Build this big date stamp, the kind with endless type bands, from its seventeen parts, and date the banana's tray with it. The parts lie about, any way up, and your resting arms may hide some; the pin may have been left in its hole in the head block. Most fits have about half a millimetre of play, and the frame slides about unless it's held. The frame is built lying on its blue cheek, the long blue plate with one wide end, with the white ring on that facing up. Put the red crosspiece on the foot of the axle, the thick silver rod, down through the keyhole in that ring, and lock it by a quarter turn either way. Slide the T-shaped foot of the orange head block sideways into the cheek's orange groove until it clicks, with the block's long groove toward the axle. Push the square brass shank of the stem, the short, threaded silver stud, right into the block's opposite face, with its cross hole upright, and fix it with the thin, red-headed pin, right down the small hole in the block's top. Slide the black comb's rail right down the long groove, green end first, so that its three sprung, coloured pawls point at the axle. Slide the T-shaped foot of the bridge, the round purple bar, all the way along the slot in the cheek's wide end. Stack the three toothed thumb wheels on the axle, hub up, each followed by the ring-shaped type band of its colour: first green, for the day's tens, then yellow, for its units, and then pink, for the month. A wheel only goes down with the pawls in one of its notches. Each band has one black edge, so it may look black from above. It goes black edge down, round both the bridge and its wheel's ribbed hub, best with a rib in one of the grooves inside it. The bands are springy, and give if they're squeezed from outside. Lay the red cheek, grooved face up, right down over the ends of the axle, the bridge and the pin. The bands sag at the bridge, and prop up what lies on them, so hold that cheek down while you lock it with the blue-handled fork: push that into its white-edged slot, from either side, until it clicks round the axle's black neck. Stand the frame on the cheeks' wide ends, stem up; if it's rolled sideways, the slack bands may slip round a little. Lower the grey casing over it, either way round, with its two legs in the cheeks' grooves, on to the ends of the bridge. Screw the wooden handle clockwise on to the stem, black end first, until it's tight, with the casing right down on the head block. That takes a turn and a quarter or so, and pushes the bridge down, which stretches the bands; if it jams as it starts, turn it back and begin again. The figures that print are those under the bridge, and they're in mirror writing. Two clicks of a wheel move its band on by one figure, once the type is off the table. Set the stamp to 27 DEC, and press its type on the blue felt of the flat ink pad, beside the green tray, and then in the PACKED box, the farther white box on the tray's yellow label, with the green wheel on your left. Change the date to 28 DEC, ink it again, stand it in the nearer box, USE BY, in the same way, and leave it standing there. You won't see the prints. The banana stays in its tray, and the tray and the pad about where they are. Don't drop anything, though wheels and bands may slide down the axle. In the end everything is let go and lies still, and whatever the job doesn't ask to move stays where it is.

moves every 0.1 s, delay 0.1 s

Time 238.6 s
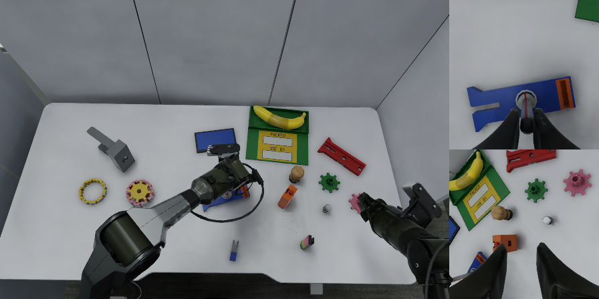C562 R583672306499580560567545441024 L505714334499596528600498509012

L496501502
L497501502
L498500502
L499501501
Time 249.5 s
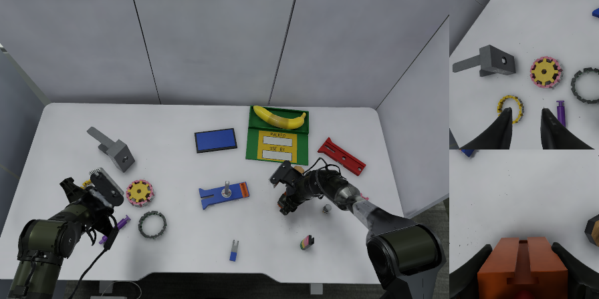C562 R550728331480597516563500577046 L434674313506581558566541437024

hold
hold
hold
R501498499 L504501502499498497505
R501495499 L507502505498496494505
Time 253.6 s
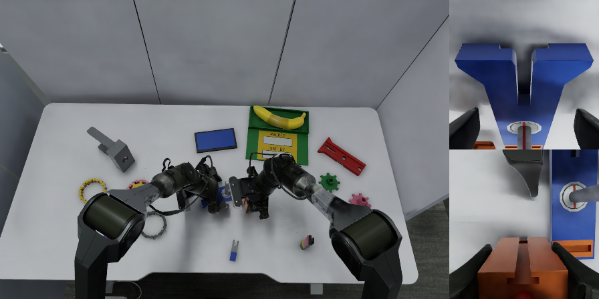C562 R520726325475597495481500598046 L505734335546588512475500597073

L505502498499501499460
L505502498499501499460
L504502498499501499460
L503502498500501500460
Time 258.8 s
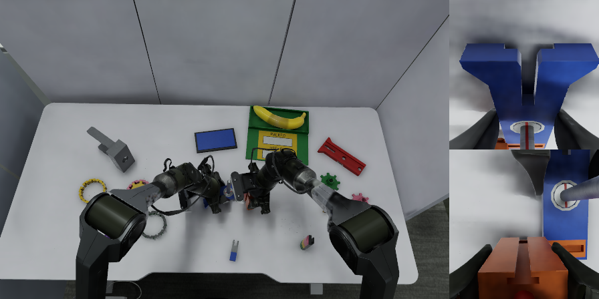C562 R521727329474596494481501598046 L507734335548587512476500597046

L492517490496501503490
L492517490496500503490
L492517490495500503490
L492517490495500503490
R501501501 L493517490495500503490
R501501502 L492517490496500504490
R501501502 L492517490496500504490
L492517490496500503490
R501501502 L493517489495501503490
R501501502 L493517489495501503490
R500501502 L492517490495500503490
R499501501 L492517490496500504490
R498501500 L492517490496500504490
R498500500 L492517490496500503490
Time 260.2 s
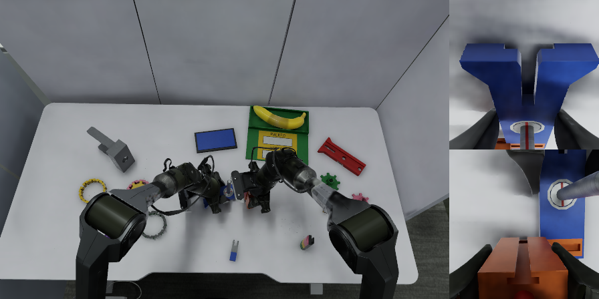C562 R521727329474596494481501598046 L507734335548587512476500597046

R499500501 L493517489495501503490
R500501501 L493517489495501503490
R501501502 L492517490495500503490
R501500502 L492517490496500504490
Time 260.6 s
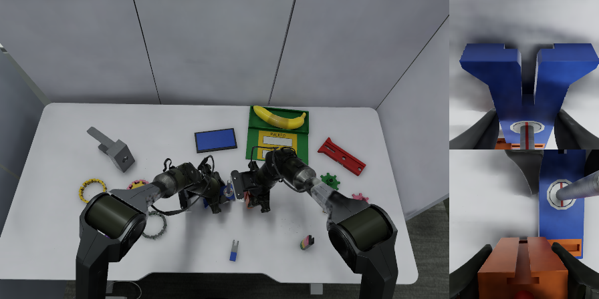C562 R521727330474596494481501598046 L507734335548587512476500597046

R500500503 L492517490496500504490
R500500503 L492517490496500503490
R499500503 L493517489495501503490
R499500503 L492517489495501503490
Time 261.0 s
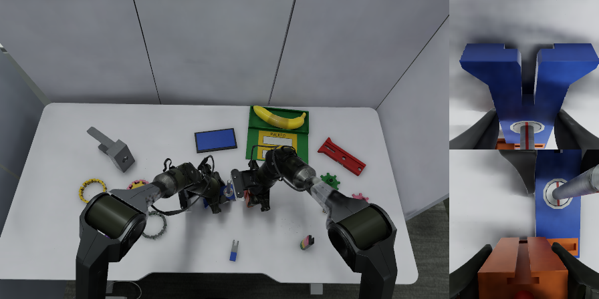C562 R521727331474596494481501598046 L507734335548587512476500597046

R498500505 L492517489495500503490
R498500507 L492517490496500504490
R498500506 L492517490496500504490
R498500508 L493517490496500503490
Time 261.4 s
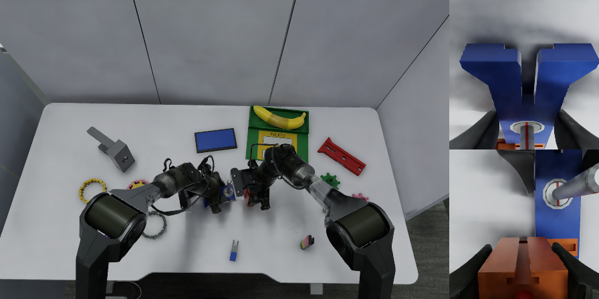C562 R521726331475597492480503598046 L507734335548587512475500597046

R497499510 L493517490495501503490
R497499510 L492517489495501504490
R500500500500500500490 L492517489496501504490
R500500500 L492517488496502503490
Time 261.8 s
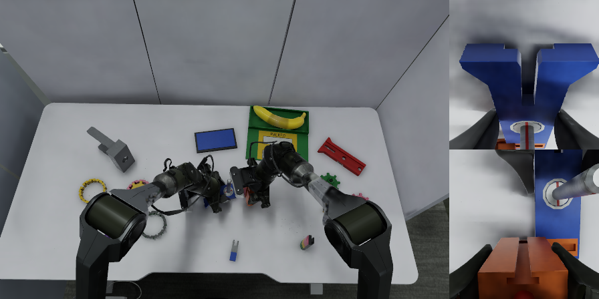C562 R521726332476597490478504597046 L507734335548587513473500596046

L493517488496502503490
L492517488496503504490
R499499503502501501490 L492517488496502504490
R498498506504501501490 L492517488496502504490
R497497507505501502490 L492517488496502504490
R496496510507502502490 L492517488496502504490
R496495512509502503490 L492517488495502503490
R495494514509502503490 L492517488495502503490
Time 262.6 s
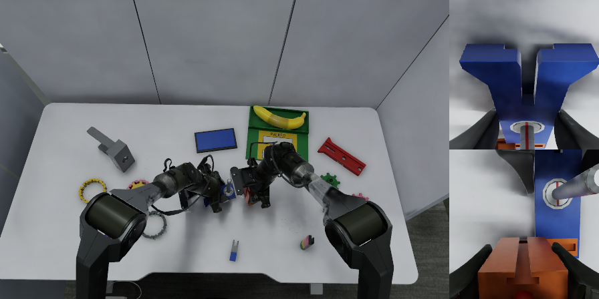C562 R521726332476597492478502598046 L507734335548587514473500596046

R496496513506502502490 L492517488495502504490
R498498507501501500490 L492517488496503504490
R497498510 L492517487495502504490
R496497512 L492517488496503504490
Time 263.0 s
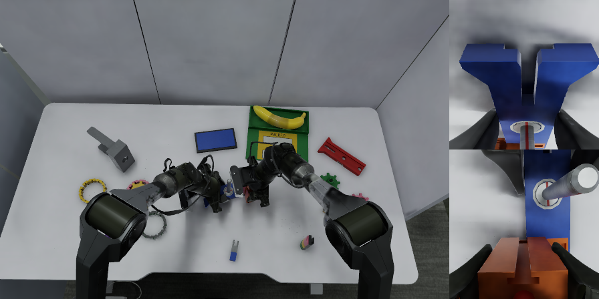C562 R521727334475597495479499598046 L507734335548587514473500596046

R496497513 L492517488495502503490
R497497511 L492517488496503503490
R497497511 L492517488495502504490
R497497512 L492517487496503504490
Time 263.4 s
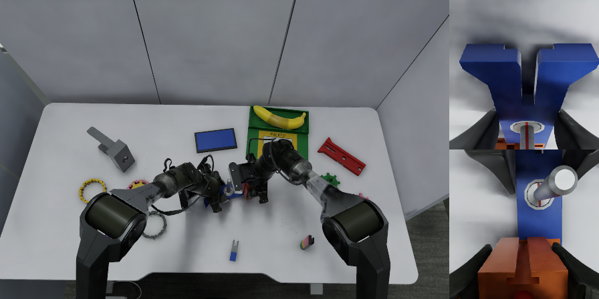C562 R520727336475597495479500598046 L507734335548587514473500596046

R496497514 L492517487495502504490
R497497512 L492517488496503504490
R497497512 L492517488495502503490
R497497512503501501490 L492517488496503504490
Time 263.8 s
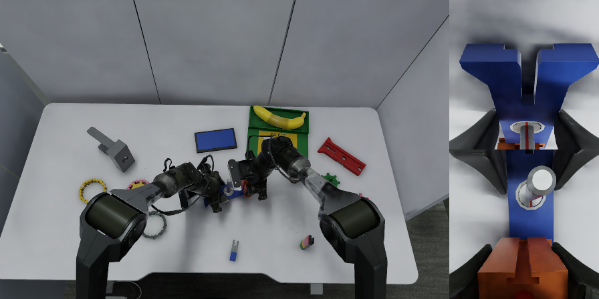C562 R519727338475597495479500598046 L507734335548587514473500596046

R496496514503501501490 L492517488495502504490
R497496512503501501490 L492517487495502504490
R497497510503501501490 L492517488495502503490
R498497508503501501490 L492517488496503503490
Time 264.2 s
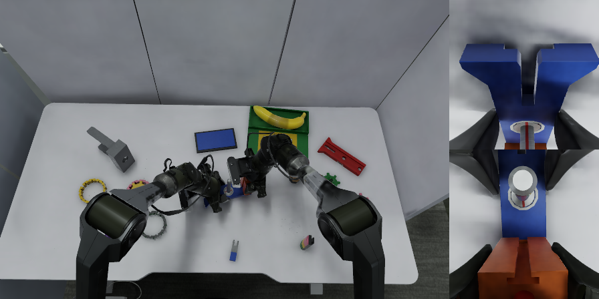C562 R519727340475597495479500598046 L507734336548587514473500596046

R498497507 L492517487496503504490
R498497507 L492517488496503504490
R498497507 L492517487495503504490
R498497506 L492517487495502504490
R498497506 L492517488495502503490
R498497505 L492517487495502503490
R498497505 L492517487496503504490
R498497505 L492517487495503504490
R498497504 L492517487495503504490
R499498504 L492517487495502503490
R499498503 L492517487495503503490
R499498503 L492517487495503504490
R499498503 L492517487495503504490
R499499501 L492517486495503504490
R499500499500500500490 L492517486495503503490
R500500497 L492517486495503503490
R500500496499500499490 L492517486495503503490
R500501496499500499514 L492517486495503504490
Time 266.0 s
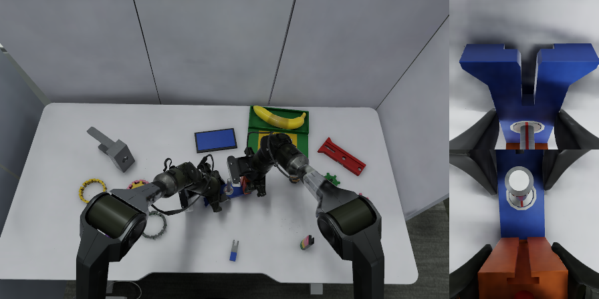C562 R519727341475597495479499598046 L507734336548587514473499596046

R500500496499500499514 L492517486495503504490
R499500496499500500512 L492517486495503504490
R501501491496499499500 L493517486495503503490
R501502490496498499500 L493517485495503503490
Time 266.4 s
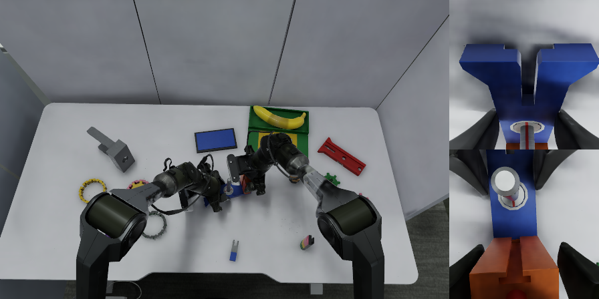C562 R519726343474597498480496598059 L507734336548587514472499596046

R501502490496498499500 L492517485495503504490
R501502491496498499500 L492517485495503504490
R502501491496499499500 L492517485495503504490
R502501492497499499500 L493517486495503504490
R503497495 L493517486495503504490
R504494496 L493517486495503503490
R507482498499500500500 L493517486495503503490
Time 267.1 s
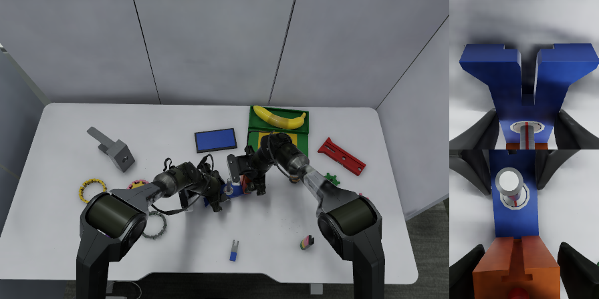C562 R519726342475597498480497598059 L507734336548587514472499596046

R509472499 L492517485495503504490
R512461501501502501500 L492517485495503504490
R514454502502502501500 L492517485495503504490
R508456505504507505500 L493517485495503503490
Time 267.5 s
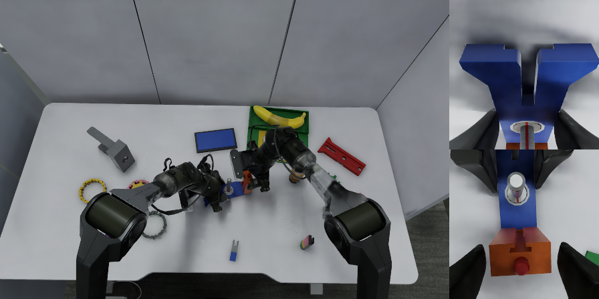C562 R520716342473596499480496598059 L507734336548587514472499596046

R501460507505511508500 L493517486495503503490
R493470510506520515500 L493514488496503503490
R487477511506528521500 L494511490497502503490
R490484511505535524495 L495507494498501502490
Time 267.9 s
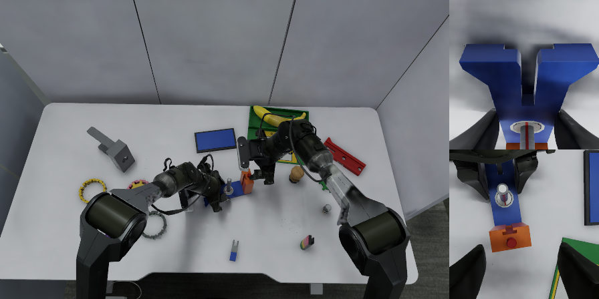C562 R521702345464593509494488599059 L507734336548587514473499596046

R495488511504538525495 L497503497499501501490
R509493509503543524500 L497501497500503500490
R520496508503547524500 L498498497500505500490
R534503505502548521500 L498499494500509500490
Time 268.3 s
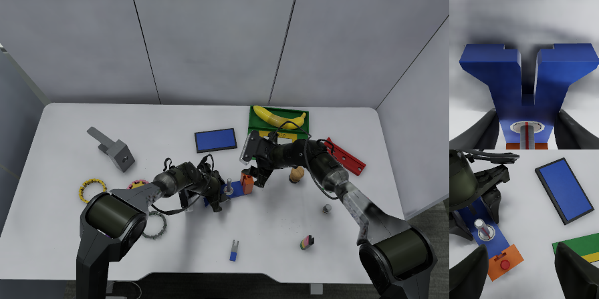C562 R521698347451579536545487588055 L507734336548587514475499597046

R543507503501547518500 L497500491500512500490
R554513497501546515495 L496500490500514500490
R561517492500546513495 L495500490499513500490
R568520484501546511500 L494500490499512500490
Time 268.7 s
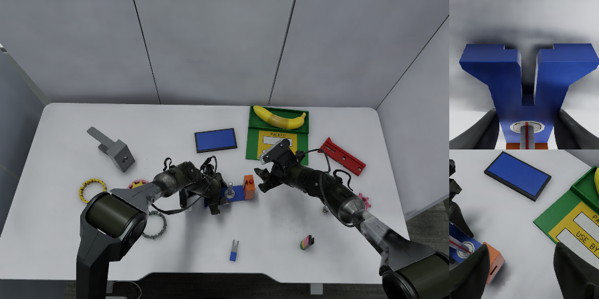C562 R533700345460571558580496560051 L508734333549586508486498599046

R573522478502546510500 L493500491499511501490
R576525471503544509500 L493502492499509501490
R576527465503541508500 L492504494499507502490
R570530463501535503500 L491507495498504502490
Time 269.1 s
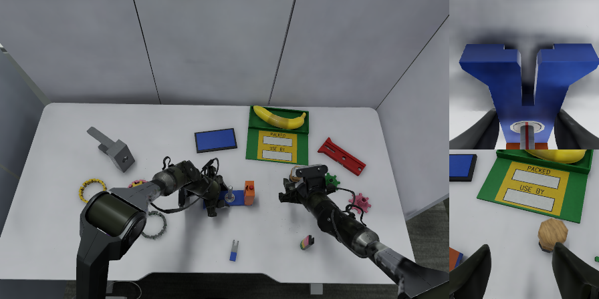C562 R556708336487568572599506513050 L507734330551586503496499600046

R564532462499530500500 L489511496498502503490
R551531466497523497495 L489513495498502503490
R541529469496518496495 L488515494497502504490
R528522478496511496500 L488514494497502504490
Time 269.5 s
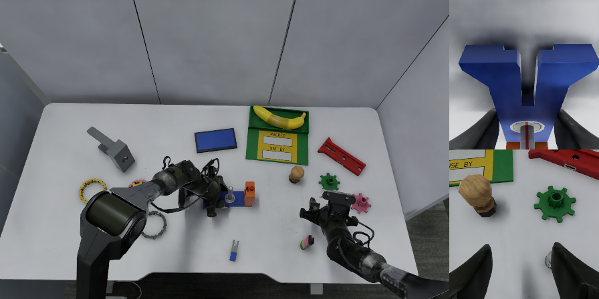C562 R575717323509569572598506482047 L507734330551586502497499600046

R519517483496507496500 L488514494497502504490
R511511490497503497500 L488514494498501504490
R508508494498502498500 L488514494498501504490
R505506496 L488514494498501504490
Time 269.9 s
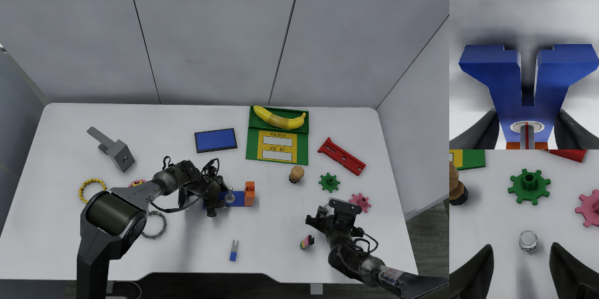C562 R580721319516571569597504474046 L507734330551586502497500600046

R505505496 L488514494497501504490
R504505496 L487514494497501504490
R504505497 L487514494497501504490
R504504497 L487514495498501504490
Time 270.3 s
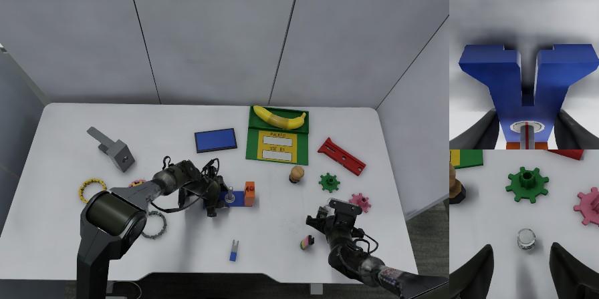C562 R580722318517571568596503474046 L507734330551586502497500600046

R502502499 L488514494498501504490
L488514494498501504490
L488514494497501504490
L487514494497501504490
